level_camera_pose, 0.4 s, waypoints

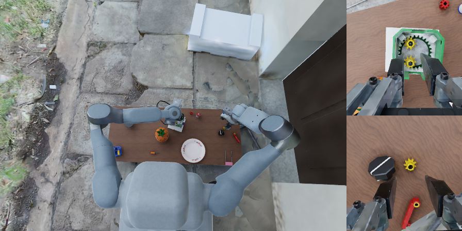R 378 1302 346, 0 100 0, 63 0 78, 38. L 17 1208 387, 8 97 25, 96 -1 -26, 21. Camera 1529, 0 95 31, 100 0 0
R595825337500600500563500578038 L504802347508597525596499474021

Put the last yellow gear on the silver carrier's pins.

R595839337500600500563500578038
